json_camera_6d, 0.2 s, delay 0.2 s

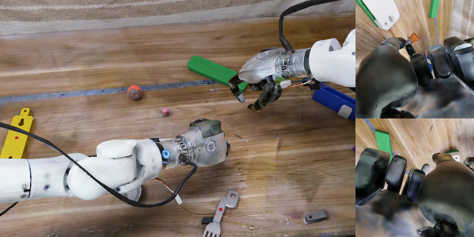R 155 -34 897, -11 63 77, 55 68 -48, 15, tips -7 -147 242, -7 -167 241, 5 -144 145, 30 -140 147, 46 -147 132. L 74 66 911, 3 -10 99, 90 -42 -7, 4, tips -40 157 228, -40 170 226, -22 150 141, 1 149 140, 15 160 128. Camera 881, 0 -57 -82
{"right": {"position": [0.155, -0.034, 0.897], "rotation": [0.825, -0.371, 0.426, 0.554, 0.681, -0.479], "gripper": 0.015, "thumb": [-0.007, -0.147, 0.242], "index": [-0.007, -0.167, 0.241], "middle": [0.005, -0.144, 0.145], "ring": [0.030, -0.140, 0.147], "little": [0.046, -0.147, 0.132]}, "left": {"position": [0.074, 0.066, 0.911], "rotation": [-0.424, -0.902, -0.076, 0.905, -0.419, -0.073], "gripper": 0.004, "thumb": [-0.040, 0.157, 0.228], "index": [-0.040, 0.170, 0.226], "middle": [-0.022, 0.150, 0.141], "ring": [0.001, 0.149, 0.140], "little": [0.015, 0.160, 0.128]}}

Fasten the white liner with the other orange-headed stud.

{"right": {"position": [0.096, -0.036, 0.883], "rotation": [0.778, -0.368, 0.509, 0.620, 0.576, -0.533], "gripper": 0.026, "thumb": [-0.009, -0.143, 0.243], "index": [-0.008, -0.172, 0.243], "middle": [0.005, -0.144, 0.145], "ring": [0.030, -0.140, 0.147], "little": [0.046, -0.147, 0.132]}, "left": {"position": [0.039, 0.054, 0.907], "rotation": [-0.285, -0.941, -0.185, 0.955, -0.261, -0.140], "gripper": 0.000, "thumb": [-0.040, 0.157, 0.228], "index": [-0.040, 0.170, 0.226], "middle": [-0.022, 0.150, 0.141], "ring": [0.001, 0.149, 0.140], "little": [0.015, 0.160, 0.128]}}
